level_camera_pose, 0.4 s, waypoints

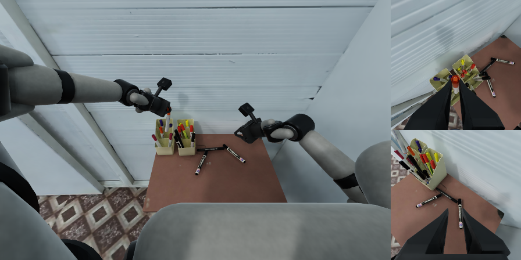R 187 469 443, -45 70 55, 78 0 63, 29. L -123 410 526, 37 72 58, 82 4 -57, 14. Base. Camera 665, 0 72 70, 100 0 0
R547617361455570555578500563029 L469602382537572558582504443014 B500500500

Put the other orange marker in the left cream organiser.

R547617361455570555578500563030 L468603384540565565585501447000
